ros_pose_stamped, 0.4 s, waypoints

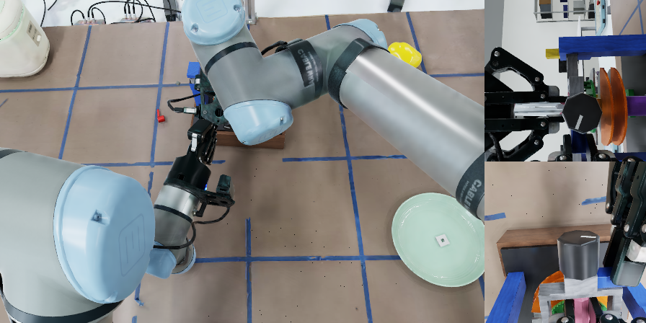R 606 18 193, 28 -1 -96, 10 99 2, 18. L 569 57 186, 94 -33 1, 1 -1 -100, 16. Camera 177 -28 802, 42 4 -91, -1 -100 -5
right_pose: {position: {x: 0.6059, y: 0.0182, z: 0.1934}, orientation: {x: 0.050, y: 0.989, z: 0.004, w: 0.140}}
right_gripper: {position: 0.0177}
left_pose: {position: {x: 0.5686, y: 0.0566, z: 0.1856}, orientation: {x: -0.409, y: 0.574, z: -0.580, w: 0.410}}
left_gripper: {position: 0.0161}

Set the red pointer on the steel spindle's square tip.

right_pose: {position: {x: 0.6050, y: 0.0178, z: 0.2071}, orientation: {x: 0.054, y: 0.989, z: 0.002, w: 0.140}}
right_gripper: {position: 0.0315}
left_pose: {position: {x: 0.5679, y: 0.0568, z: 0.1856}, orientation: {x: -0.410, y: 0.574, z: -0.579, w: 0.409}}
left_gripper: {position: 0.0255}
